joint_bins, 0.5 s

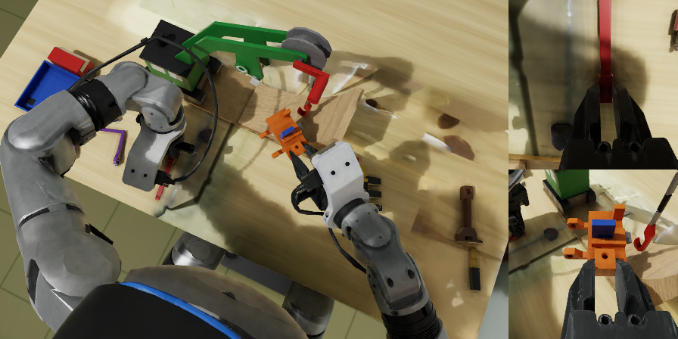R joints -19 -36 28 -31 39 43 12, 272 -3 133, 49 76 -42, 84 -54 0, 17. L joints -51 62 -67 19 27 -61 -67, 207 206 14, -20 -2 -98, -15 99 1, 11. Camera 107 -5 712, 19 9 -98, 43 -90 0

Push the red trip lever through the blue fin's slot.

128 129 152 139 111 107 147 8 121 152 127 96 90 148 101 1
